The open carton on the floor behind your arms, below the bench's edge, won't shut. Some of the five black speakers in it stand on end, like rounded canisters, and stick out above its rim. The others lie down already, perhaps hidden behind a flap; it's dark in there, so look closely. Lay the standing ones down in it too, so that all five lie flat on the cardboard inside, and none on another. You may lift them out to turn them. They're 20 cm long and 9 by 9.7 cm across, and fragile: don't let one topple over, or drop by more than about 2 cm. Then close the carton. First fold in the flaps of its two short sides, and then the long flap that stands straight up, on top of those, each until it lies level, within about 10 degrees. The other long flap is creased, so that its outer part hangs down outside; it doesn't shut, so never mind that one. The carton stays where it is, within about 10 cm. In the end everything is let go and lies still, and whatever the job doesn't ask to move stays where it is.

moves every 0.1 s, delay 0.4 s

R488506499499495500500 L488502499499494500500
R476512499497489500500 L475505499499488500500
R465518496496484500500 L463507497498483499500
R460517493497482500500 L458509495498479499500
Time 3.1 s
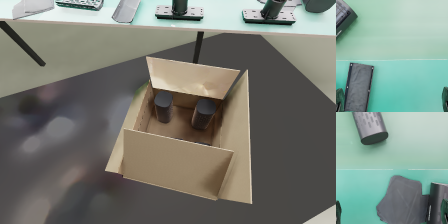C561 R618518475503589546600501491098 L508519488505589546599500490098

R468512492499485499500 L466506496499483499500
R468510491499484499500 L466507495499482499500
R467512490499483499500 L463506493499481499500
R471511490499485499500 L466506494499482499500
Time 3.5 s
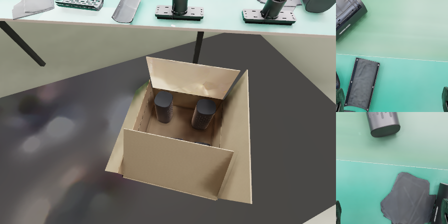C561 R609525474496592540600502505098 L499521487499589545600499504098

R471512487499484499500 L465506491499481499500
R470512486499483499500 L463507490499480499500
R473510486500485499500 L466507490499482500500
R473510485500484499500 L465507488499482500500
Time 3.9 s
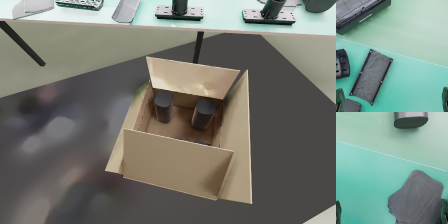C561 R598530471489593535597503522098 L488522484492590543597498522098

R472511483500483499500 L464507486499481500500
R476509484500485499500 L467506486499482499500
R476509482499484499500 L466506484499481499500
R476509481500483499500 L465506482499480499500
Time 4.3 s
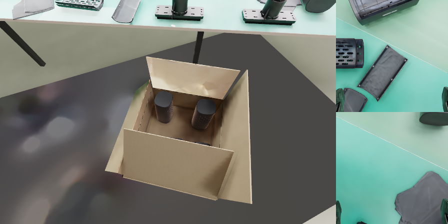C561 R589534467485594530593503537098 L478524481486590540592497539098

R478508482500485499500 L469505483499482500500
R478507481500484499500 L469506480499482500500
R478506480500483500500 L468506477499481500500
R481506482500485500500 L470506478499482499500
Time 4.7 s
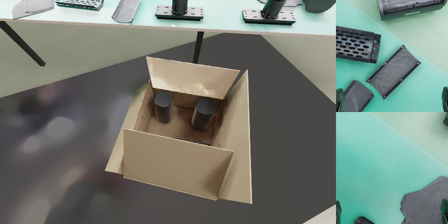C561 R581538462481595524585503553098 L467525475479591536583497556098

R480505480500484500500 L470505476499481500500
R479504478501482500500 L470506474500480500500
R481503480501484500500 L473504476500482500500
R481502479501483500500 L472505472500481500500
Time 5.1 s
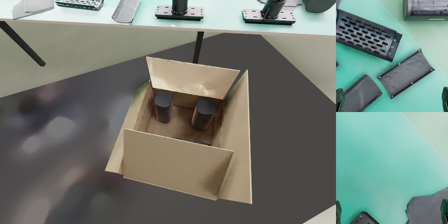C561 R573541457479596519574503567098 L457526468473591531571497571098

R481500479501483500500 L472504470500481500500
R483500480501484500500 L475504472500482500500
R484500478501484500500 L476505470499482500500
R484500477501483500500 L476505468499481499500
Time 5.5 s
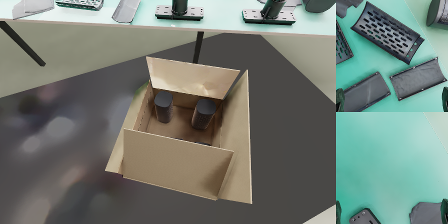C561 R567543451476596515562503579098 L450527460469591526557496582098

R486500478501484501500 L478505469499482499500
R487499477501484501500 L478505466499481500500
R487499476501483501500 L479503464500481501500
R487499476501484501500 L481502466500482501500
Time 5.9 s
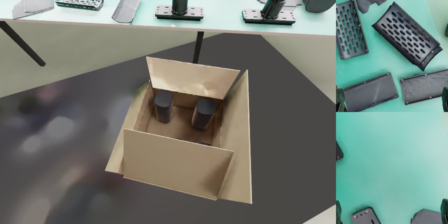C561 R560543445474596511546503589098 L442528450465592520541496591098

R488499475501484501500 L481504464499481500500
R489499473501483501500 L481506463499481499500
R490499475500484501500 L483505464499482500500
R492499474500484501500 L483503461499481500500
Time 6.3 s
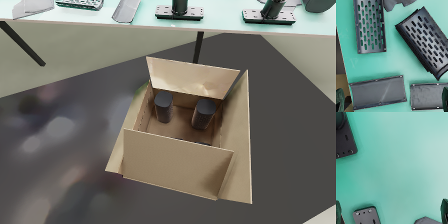C561 R555543438473596507530502595098 L436529439462592513522496597098

R493499473500483501500 L484502460500481501500
R493499473500484501500 L485502461500481501500
R494499472500483501500 L486501459499481501500
R495499471500483501500 L487501458499481501500
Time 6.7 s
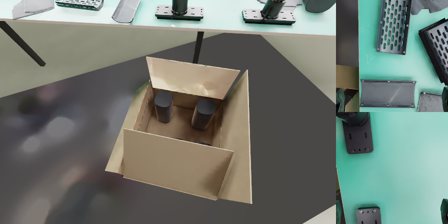C561 R551543431472596503514501599098 L432531428462592506505496600098

R496499472500484501500 L487500459499482501500
R498499472500483501500 L488499456499481502500
R499499472500483501500 L489498456499481502500
R500499472500484501500 L490497456499481502500
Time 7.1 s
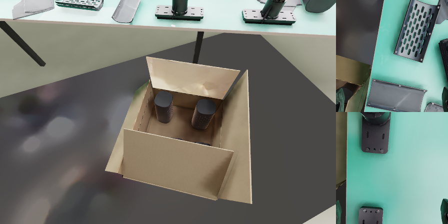C561 R548543423472596498496501600098 L429534415464593499486496599098

R501499472500484501500 L491498454499481502500
R502499472500484501500 L493499454499481502500
R503499472500483501500 L495500453498482502500
R503499472500483501500 L497499453498482501500
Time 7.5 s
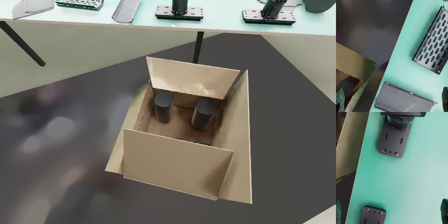C561 R546543414473596494479500598098 L427536402466594493467496594098

R502499473500484501500 L498500452498482501500
R501499473500484500500 L499500451498481501500
R501499482500489500500 L499498465498486501500
R499500481500488500500 L501499466498487501500
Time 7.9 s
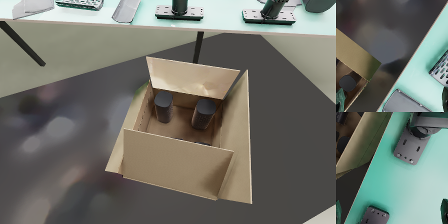C561 R545543405474596490462500592098 L427538388469594487451496587098

R496500479500487500500 L503499463498486501500
R494500473500484500500 L505501455498483501500
R494498480499488501500 L504500462498486501500
R492496479499489502500 L505501463498486501500
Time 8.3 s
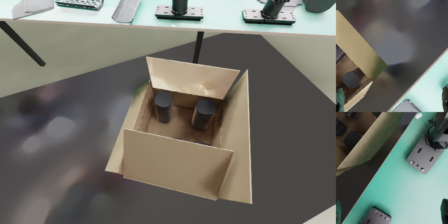C561 R546543399475596487450499587098 L428540376473595483438497579098

R491495475499487502500 L507501462498486501500
R489496468499484502500 L509502456498484501500
R491496475499488502500 L508501463498486500500
R490496474499488502500 L509502464498486500500
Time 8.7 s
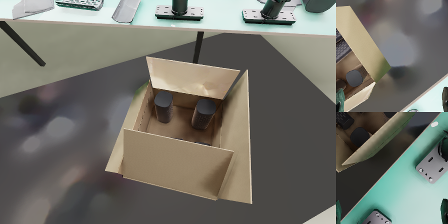C561 R545545392479597484439500579098 L431543365477595480428497569098

R490496471499487502500 L511502463498486500500
R488498464499485502500 L514503457498484500500
R491498473499489502500 L513502463498486500500
R492499471499489502500 L514503464498487500500
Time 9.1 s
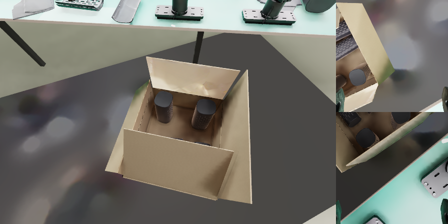C561 R543546384482597482429500570098 L435545354480595477419497559098

R491499468498487502500 L516503465498487500500
R490501460499484501500 L519505459498485500500
R492501469499488501500 L515503466498487500500
R494502467498488501500 L517504466498487499500
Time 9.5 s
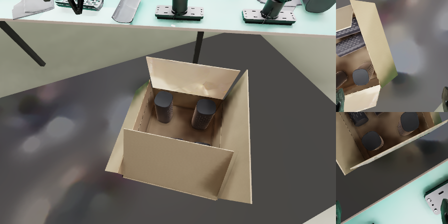C561 R541547375485597480420500560098 L440548344484596475412498547098

R496502464498488501500 L519504466498487499500
R496504457498485501500 L523505461498485499500
R496503465498489501500 L520504468498487499500
R498503467498489501500 L522505469499487499500
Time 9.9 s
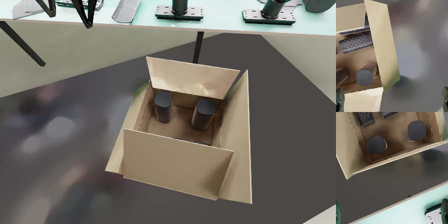C561 R539550366488597479413500549098 L446550334488596474407498536098

R499502468498490501500 L521505472499488499500
R500503466498489501500 L521504471498488499500
R500504469499490500500 L521505473499489499500
R500502478499493500500 L515503479498491499500
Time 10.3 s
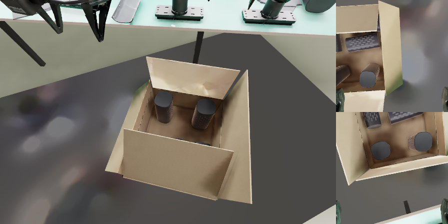C561 R539553355491597478408500538098 L453553326492596473403499524098

R500500481498494500500 L511501483498493499500
R501499483498495500500 L510500485498494499500
R501499483498495500500 L511501485498494499500
R501500484498495500500 L511501485498494499500
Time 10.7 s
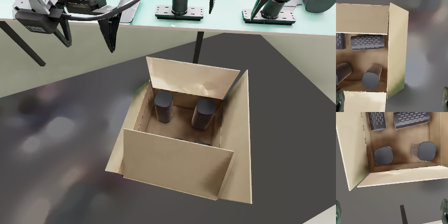C561 R539556347493597478404500529098 L459556319495596473401499515098

R501500485499495500500 L510501486499494499500
R502500486499495500500 L509501487499494499500
R502499486499496500500 L509501487499494499500
R501499488499496500500 L510501489499495498500
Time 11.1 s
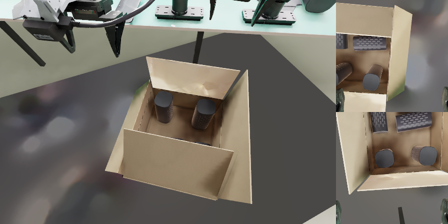C561 R540557343493597478403499526098 L461556317496596473401499511098

R500498490498497500500 L507499491499496499500
R500497492 L505498493498497499500
R500497493 L504498494498497499500
R501497494 L504498494499497499500
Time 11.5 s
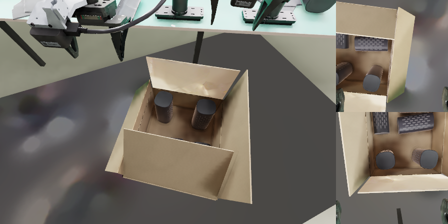C561 R540558341494597478403499523098 L463557315497596473400499508098

R501497494 L504499494499497498500
R501497495 L504499495499497499500
R502498495 L504500498
R502499496 L503501500
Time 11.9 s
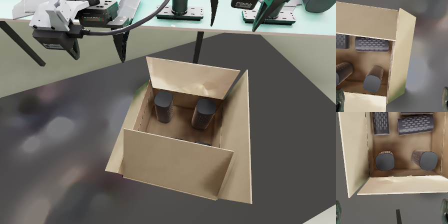C561 R540558340494597477403499523098 L463557314497596473400499507098

R503500498
R502500499
hold
hold
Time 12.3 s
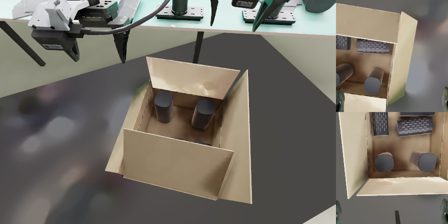C561 R540557339493597476402499521098 L464557312498596471400499505098

hold
hold
L503510506502502499500
L506519510504502499500
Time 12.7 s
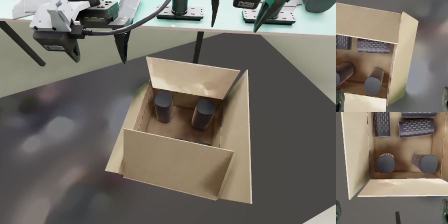C561 R540557339494597475402500521098 L464557312498596471400500504098

L510533515506504498500
L512538517507505499500
L509532514504506501500
L506528513503506502500
L504527513502507504500
L504528515503507504500
